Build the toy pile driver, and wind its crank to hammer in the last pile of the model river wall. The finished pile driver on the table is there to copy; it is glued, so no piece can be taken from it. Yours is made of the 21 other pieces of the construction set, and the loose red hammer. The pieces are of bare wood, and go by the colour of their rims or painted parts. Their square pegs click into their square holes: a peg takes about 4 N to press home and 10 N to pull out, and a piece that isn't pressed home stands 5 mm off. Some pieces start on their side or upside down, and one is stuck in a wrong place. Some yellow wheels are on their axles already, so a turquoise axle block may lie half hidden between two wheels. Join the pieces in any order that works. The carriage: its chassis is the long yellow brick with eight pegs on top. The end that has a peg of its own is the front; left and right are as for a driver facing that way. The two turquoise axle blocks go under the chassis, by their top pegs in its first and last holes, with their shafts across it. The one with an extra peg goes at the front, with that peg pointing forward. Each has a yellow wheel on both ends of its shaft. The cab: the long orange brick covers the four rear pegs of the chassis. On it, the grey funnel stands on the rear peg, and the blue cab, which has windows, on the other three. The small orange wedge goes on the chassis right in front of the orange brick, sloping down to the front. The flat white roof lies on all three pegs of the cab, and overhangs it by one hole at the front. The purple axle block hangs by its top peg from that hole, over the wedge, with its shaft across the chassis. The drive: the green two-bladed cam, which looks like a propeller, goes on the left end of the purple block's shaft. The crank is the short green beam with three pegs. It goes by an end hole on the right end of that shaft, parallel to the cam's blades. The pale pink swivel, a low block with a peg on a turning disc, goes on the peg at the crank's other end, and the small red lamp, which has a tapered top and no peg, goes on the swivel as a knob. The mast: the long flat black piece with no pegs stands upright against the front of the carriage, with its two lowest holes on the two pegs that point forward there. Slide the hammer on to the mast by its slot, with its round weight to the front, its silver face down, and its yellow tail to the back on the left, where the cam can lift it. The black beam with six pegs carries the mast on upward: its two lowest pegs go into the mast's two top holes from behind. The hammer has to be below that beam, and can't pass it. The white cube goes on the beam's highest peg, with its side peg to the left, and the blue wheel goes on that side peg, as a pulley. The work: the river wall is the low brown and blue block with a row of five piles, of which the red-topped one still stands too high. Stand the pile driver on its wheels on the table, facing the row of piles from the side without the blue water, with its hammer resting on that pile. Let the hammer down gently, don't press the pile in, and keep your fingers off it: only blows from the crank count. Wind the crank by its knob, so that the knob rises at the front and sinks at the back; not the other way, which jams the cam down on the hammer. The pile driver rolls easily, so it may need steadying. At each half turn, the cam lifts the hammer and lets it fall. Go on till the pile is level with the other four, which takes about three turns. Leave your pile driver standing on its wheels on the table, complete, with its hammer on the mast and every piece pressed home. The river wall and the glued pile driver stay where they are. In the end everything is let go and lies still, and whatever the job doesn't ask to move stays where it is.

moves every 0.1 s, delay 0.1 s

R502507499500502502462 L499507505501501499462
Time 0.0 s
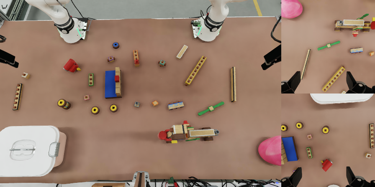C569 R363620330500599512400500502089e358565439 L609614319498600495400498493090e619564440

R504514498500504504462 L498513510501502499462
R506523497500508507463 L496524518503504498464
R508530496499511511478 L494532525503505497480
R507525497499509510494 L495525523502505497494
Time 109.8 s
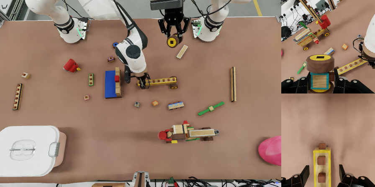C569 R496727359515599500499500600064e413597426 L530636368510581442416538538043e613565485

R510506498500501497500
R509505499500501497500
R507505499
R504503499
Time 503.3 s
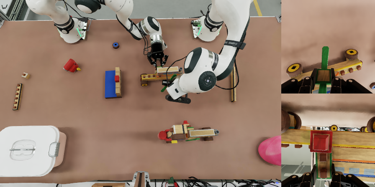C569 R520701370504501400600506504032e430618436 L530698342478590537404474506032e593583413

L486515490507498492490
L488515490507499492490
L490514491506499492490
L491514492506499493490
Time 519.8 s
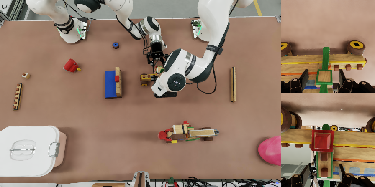C569 R519701371505501400600507505064e429617436 L521704357494587550400495496064e584589412

hold
hold
hold
hold
hold
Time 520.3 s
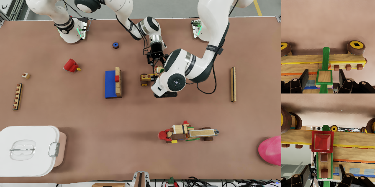C569 R519701370504501400600507505064e430618436 L521704357494587550400495496064e584589412

hold
hold
hold
hold
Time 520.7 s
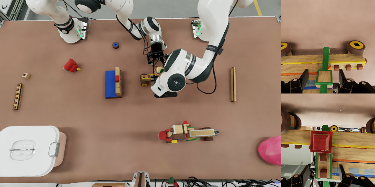C569 R519701370504501400600506504064e430618437 L521703357494587550400495496064e584589412

hold
L501492497
L501485493
L502475486
L503467482
L509462479
L514461478500501500500
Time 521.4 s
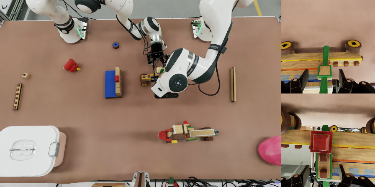C569 R519701370504501400600507504064e430618437 L521697353494587550400495497064e585589411

L524465480500502499473
L531469482500503499473
L534473485500503500475
L538477487500504501490
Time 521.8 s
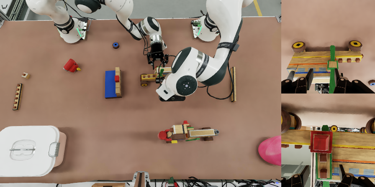C569 R519701370504501400600507504064e430618437 L528688346496587550400497498041e587589409

L541478488500504501500
L544479489500504501500
L533482494500503501500
L534484495499503502500
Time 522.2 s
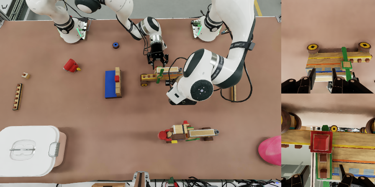C569 R519701370504501400600507504064e430618437 L542683340498586550400498500037e591588408

L536486495499504502500
L542487494500504501500
L534489498500504501500
L536491498500503502500
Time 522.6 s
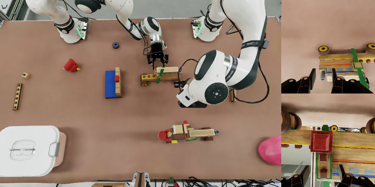C569 R519701370504501400600507504064e430618437 L552681336500587550400498502037e594587407

L537492497500504502500
L543492496500504502500
L535492499500503502500
L536494499500503502500
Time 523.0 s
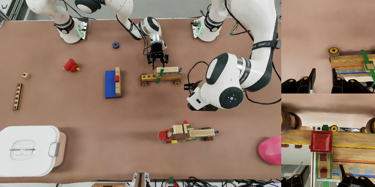C569 R519701370504501400600507504064e430618437 L562681333501587550400499504037e597587406

L537495499500503502500
L542497498500504501500
L533497500500503502500
L535499499500503502500
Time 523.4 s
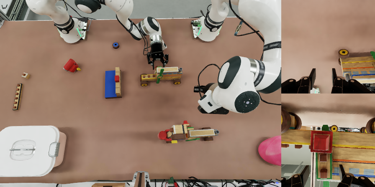C569 R519701370504501400600507504064e430618437 L574681329502587550400499506037e600587405

L537502499500504502500
L542504497500504501500
L533504499500504502500
L533507498500503502500
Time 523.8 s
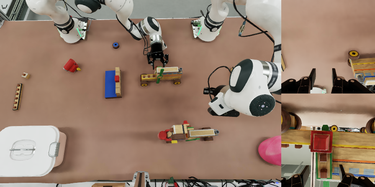C569 R519701371504501400600507504064e430618437 L587681326503587550400499508037e604587404

L535510496500504502500
L540513494500504501500
L531512494500503501500
L532515492499503502500
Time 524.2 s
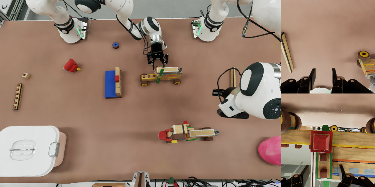C569 R519701371504501400600507504064e430618437 L596683325504586551400499509037e606587403

L534516490499504502500
L539518488499505501500
L530515490499504501500
L531517489499504501500
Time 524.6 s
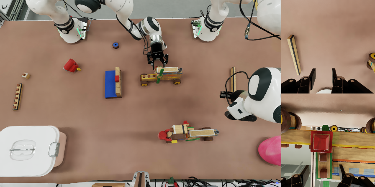C569 R519701371504501400600507504064e430618437 L607687323505586551401499511037e609589400

L532518488498504501500
L537521487498504501500
L529517489499503502500
L530520490499504502500
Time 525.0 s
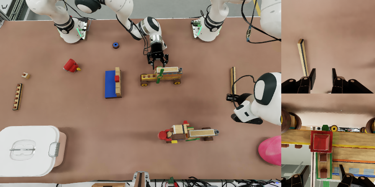C569 R519701371504501400600507504064e430618437 L619693321506586551401500513037e612592398

L532523489499504501500
L536526488499505501500
L528522490499504501500
L527525492499504501500
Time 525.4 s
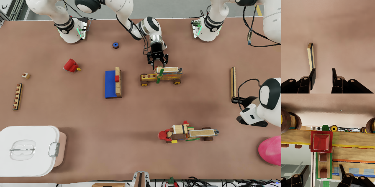C569 R519701371504501400600507504064e430618437 L627698319507586551401500515037e614595395

L526527493499504501500
L526528494499505500500
L520522495499504501500
L515521497499504501500
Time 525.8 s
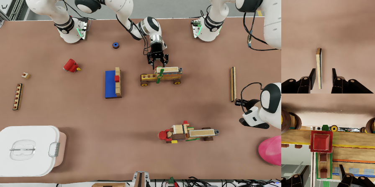C569 R519701371504501400600507504064e430618437 L636707318509586551401500517037e616599392

L511518499498504501500
L509517500498504501500
L507516502499503501500
L505513504499503501500
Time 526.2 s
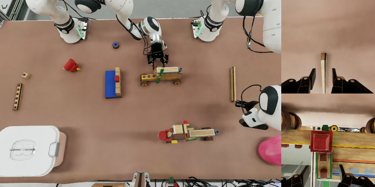C569 R519701371504501400600507504064e430618437 L639711318510586550402501519037e617601391

L504512505
L503511506
L503510507
L502510507
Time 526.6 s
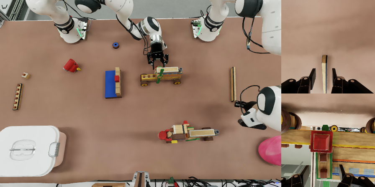C569 R519701371504501400600507504064e430618437 L639714319511586551402501519037e617602390

L502510508
L502507506
L501505505
L501502504
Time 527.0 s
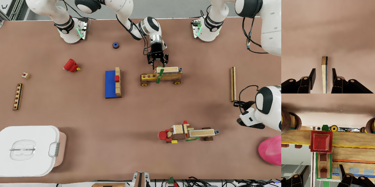C569 R519701371504501400600507504064e430618437 L640716320511586551402501519037e617602390

L501501503
L501501503
L501501503
L501500504
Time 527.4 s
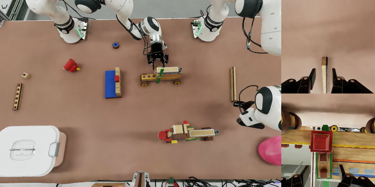C569 R519701371504501400600507504064e430618437 L640717320511586550402501520037e617602390

L500498504
L499496503
L499495503
L499495502
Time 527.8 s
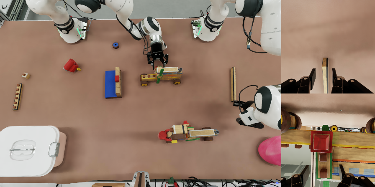C569 R519701371504501400600507504064e430618437 L640718320511586550402500521037e617602391

L499497501
hold
hold
L499502499
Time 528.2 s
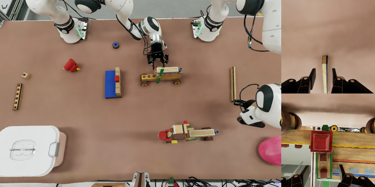C569 R519701371504501400600507504064e430618437 L640716321510586549402500521037e617600392

L499502499
L499502499
L499502499
L500506501500500500512
L501510503500500500512
L502515507500500500511
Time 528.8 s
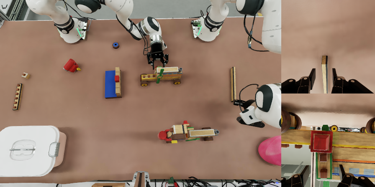C569 R519701370504501400600507504064e430618436 L640717321510586549402500521049e617600392

L503519510
L503522512
L502521512
L502516509
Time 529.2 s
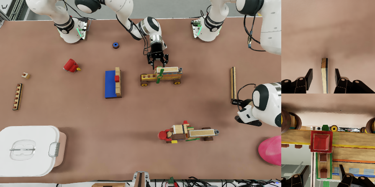C569 R519701370504501400600507504064e430618436 L641723324510586549402500521049e617600392

L501514507
L501512505
L501511504
L502510504
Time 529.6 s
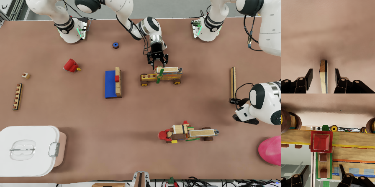C569 R519701370504501400600507504064e430618436 L641726327510586549402500521049e617600392

L502510503
L502510503
L502509503
L502508502
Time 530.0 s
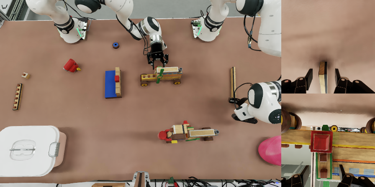C569 R519701371504501400600507504064e430618436 L641728328510586549402500521049e617600392

L502507501
L501506500
L501505499
L501504499
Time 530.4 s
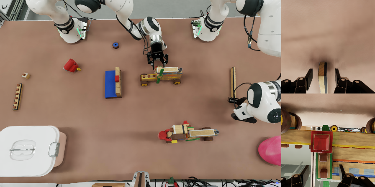C569 R519701371504501400600507504064e430618436 L642729329511586549402500521049e617600392

L501503498
L502503498
L502503498
L502503498
L501503498
L501503498
L501502498
L500500498
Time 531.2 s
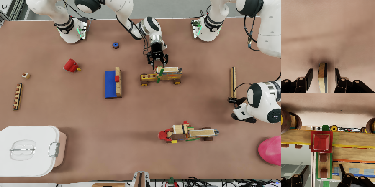C569 R519701371504501400600507504064e430618436 L642730329510586549402500521049e617600391

L500499497
L500499498
hold
hold
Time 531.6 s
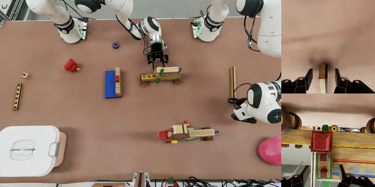C569 R519701371504501400600507504064e430618436 L642730328510587549402500521049e618601391

hold
hold
L500499501501499500460
L500499501501499500460
L500499501500499500460
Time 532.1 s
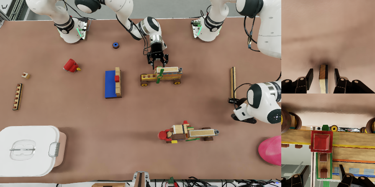C569 R519701371504501400600507504064e430618436 L642730328510587549402500521039e618601391

L499499501500499500470
L499500501500500500484
L499500501500500500484
L499500501500500500484
